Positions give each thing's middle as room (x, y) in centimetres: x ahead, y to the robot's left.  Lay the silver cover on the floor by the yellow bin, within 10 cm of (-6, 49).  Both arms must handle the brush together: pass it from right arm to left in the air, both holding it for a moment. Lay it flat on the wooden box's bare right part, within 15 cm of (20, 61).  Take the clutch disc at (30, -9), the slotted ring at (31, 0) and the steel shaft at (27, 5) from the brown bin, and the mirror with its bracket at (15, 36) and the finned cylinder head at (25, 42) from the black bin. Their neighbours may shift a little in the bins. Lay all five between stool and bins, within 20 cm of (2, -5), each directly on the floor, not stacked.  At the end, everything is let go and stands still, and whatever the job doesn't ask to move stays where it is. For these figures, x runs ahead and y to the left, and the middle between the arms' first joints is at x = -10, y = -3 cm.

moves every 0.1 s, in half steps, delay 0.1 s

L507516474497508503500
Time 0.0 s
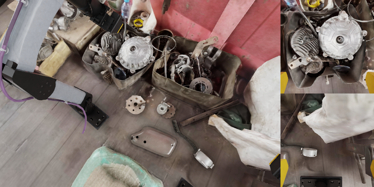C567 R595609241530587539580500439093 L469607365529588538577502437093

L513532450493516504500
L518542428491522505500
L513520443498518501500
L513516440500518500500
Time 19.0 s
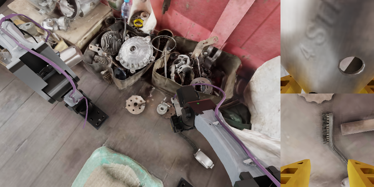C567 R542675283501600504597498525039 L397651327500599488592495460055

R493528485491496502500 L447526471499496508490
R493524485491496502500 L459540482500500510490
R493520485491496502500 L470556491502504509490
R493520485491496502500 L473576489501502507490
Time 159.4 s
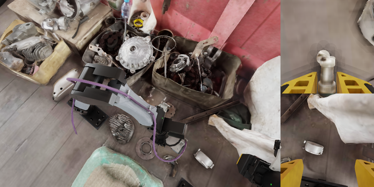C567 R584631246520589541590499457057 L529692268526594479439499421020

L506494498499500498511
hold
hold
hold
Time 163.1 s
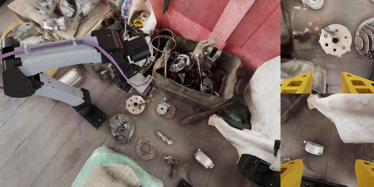C567 R584631246520589541590499457057 L489647318519598492443505418032

L428484538499514511500
L431490536497516513500
L431492539495516512500
L426494555493512514500
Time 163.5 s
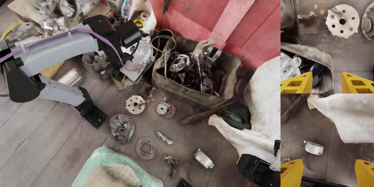C567 R584631246520589541590499457057 L481645331517598495443506418032

L440498537492514512500
L444506533489516512500
L444506536489516509500
L438508551489512509500
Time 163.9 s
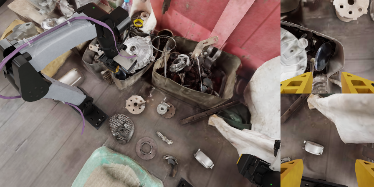C567 R584631246520589541590499457057 L475645342515599495443504418032

L448506535488512507500
L453508531489512506500
L452508537488512505500
L447508549488510505500
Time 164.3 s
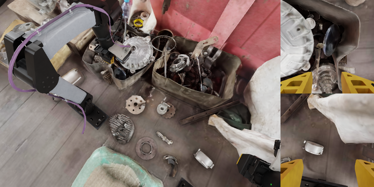C567 R584631246520589541590499457057 L469646353514599494443503418032

L455508534490510503500
L459512531490512503500
L460514530490510500500
L461516537490508500500
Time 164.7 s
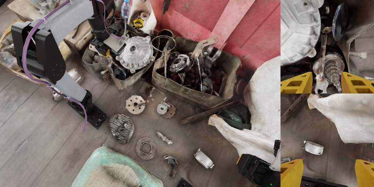C567 R584631246520589541590499457057 L464648361513599493442502419032

L466518531490508500500
L477522516493508501500
L484524506494508499500
L487526497494506499500
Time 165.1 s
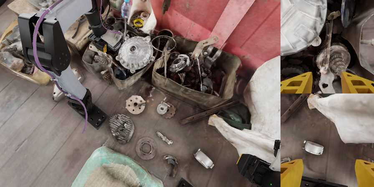C567 R584631246520589541590499457057 L460650368513599492441501419032

L486528493493504501500
L487528485490504500500
L485530479488504502500
L487532477488504502500
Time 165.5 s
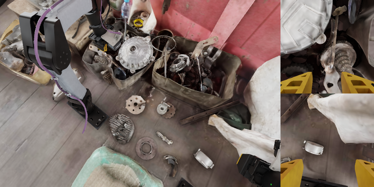C567 R584631246520589541590499457057 L460652371514599494440504420032

L488534476488502502500
L488532476488502502500
L487528477488502502500
L487524477488502502500
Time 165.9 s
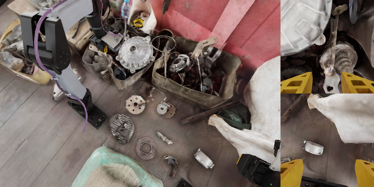C567 R584631246520589541590499457057 L460655371514599494440504420032

L488520476488502502500
L487518475487502503500
L486518473487502503500
L486518473486502501500
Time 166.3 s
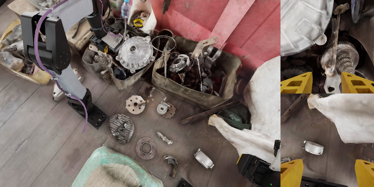C567 R584631246520589541590499457057 L460655371514599495440505420032

L486518473487502503500
L486518473487502503500
L486516473487502503500
L487516472486502501500
L487516472486502501500
L487516472487502503500
L486516473487502503500
L486516473487502503500
L486538473487504503500
L484558474487506503500
L484574474487506503500
L485574479488506502500
L487554485491506502500
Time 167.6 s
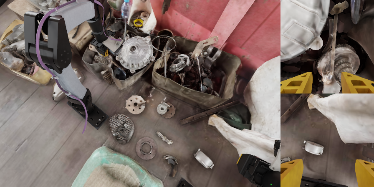C567 R584631246520589541590499457057 L460663370513599492439502421032

L487546485493504501500
L487542485493504501500
L487544477491502502500
L485538476488502502500
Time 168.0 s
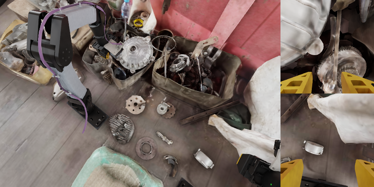C567 R584631246520589541590499457057 L460668371514599494439503421032

L485534476488502502500
L485532476488502502500
L486532473488502502500
L484532471487502503500
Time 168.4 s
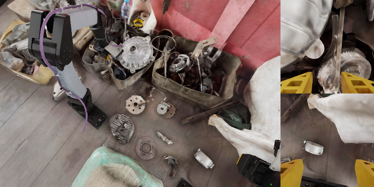C567 R584631246520589541590499457057 L460671371514599494439504421032

L486532473488502502500
L487532472488502502500
L487532472487502503500
L486530473487502503500
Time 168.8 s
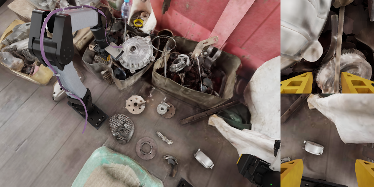C567 R584631246520589541590499457057 L460672371514599494439504421032

L487520475488502502500
L486514473491502502500
L486514473491502502500
L487514475491502502500
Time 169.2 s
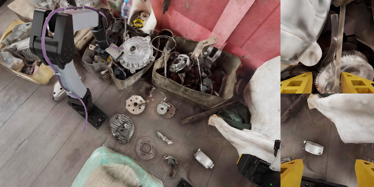C567 R584631246520589541590499457057 L460674371514599493439503421032

L486512473490502503500
L486512473490502503500
L486512473490502503500
L486512473490502503500
L486512473488502502500
L488510476491502502500
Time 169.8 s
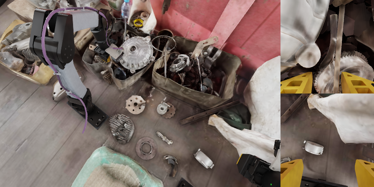C567 R584631246520589541590499457057 L460675371513599493439502421032

L489506480493502501500
L493504482493502501500
L493504485493502501500
L493502485493502501500
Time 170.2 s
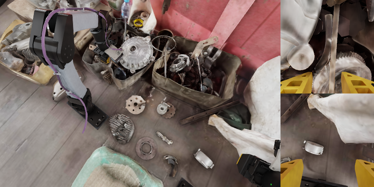C567 R584631246520589541590499457057 L459675370513599492438502421032

L493502485493502501500
L493502485493500501500
L493502485493500501500
L493502485493500501500
L494502484493500501500
L494502484493500501500
L494502484493500501500
L494502484493500501500
L494502484493500501500
L494502484493500501500
L496502485493502501500
L496502485494502502500
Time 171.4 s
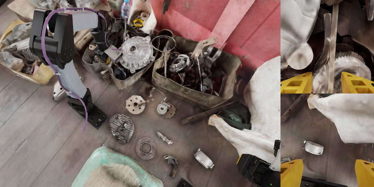C567 R584631246520589541590499457057 L458675369513599491438501421032

L498502488
L497502490
L497500490
L497500490
L497500490
L497500490
L497500490
L498500491
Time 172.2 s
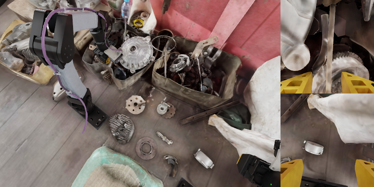C567 R584631246520589541590499457057 L458675369513599490438500422032

L498500494
L500500497
hold
hold
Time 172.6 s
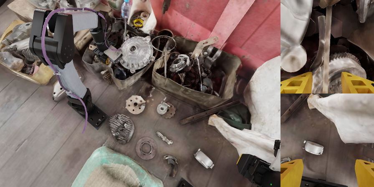C567 R584631246520589541590499457057 L458675368513599489438499422032

hold
L500500500500500500469
L500502500500500500469
L500502500500500500488
hold
